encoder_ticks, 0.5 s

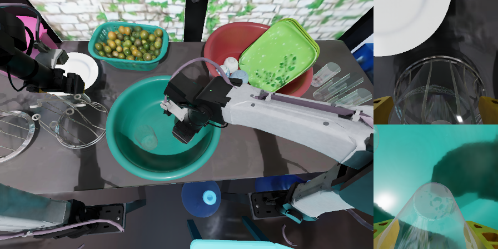R joints 49 108 81 -51 0 -2, 262 -5 84, 15 18 -97, 78 -63 1, 59. L joints 12 105 91 -62 3 15, 393 382 145, 26 0 -97, -7 -100 -2, 77. Camera 65 29 570, 39 -7 -92, -7 -100 4
2607,3272,2975,1472,2051,2029,59,2180,3239,3085,1341,2083,2221,77

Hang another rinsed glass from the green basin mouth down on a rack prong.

2607,3255,3045,1394,2049,2031,47,2182,3236,3144,1286,2086,2222,77
